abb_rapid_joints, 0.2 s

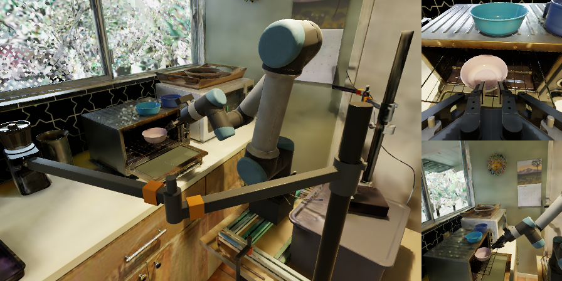R joints -179 -98 150 -196 -79 -6, 436 189 222, 79 21 -58, 23 -97 -4, 22. Camera -422 823 642, 63 -65 -42, -72 -69 0
MoveAbsJ [-179.1,-97.6,149.8,-196.4,-78.5,-5.9], vmax, fine, tool0;
g_MoveTo 21.8;

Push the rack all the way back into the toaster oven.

MoveAbsJ [-174.7,-90.3,151.7,-208.1,-84.3,-2.8], vmax, fine, tool0;
g_MoveTo 22.0;
